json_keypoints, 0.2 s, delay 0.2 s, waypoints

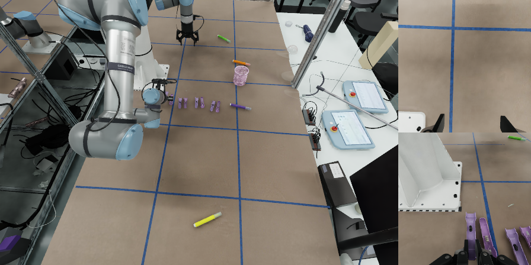R 152 -230 42, 1 66 -75, 100 -2 0, 16. L 256 194 132, 0 0 -100, 100 -2 0, 88. Camera 419 -1125 1005, -3 56 -83, 100 7 1
{"right": {"points": [150.4, -309.4, 132.1, 133.9, -230.0, 41.9, 169.4, -230.7, 41.8]}, "left": {"points": [255.7, 193.6, 251.6, 309.8, 192.7, 131.7, 202.3, 194.7, 131.4]}}

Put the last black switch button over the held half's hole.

{"right": {"points": [149.3, -311.7, 130.6, 140.5, -232.4, 40.4, 160.6, -232.8, 40.4]}, "left": {"points": [254.7, 197.9, 252.3, 308.4, 197.8, 132.3, 201.0, 199.3, 132.3]}}
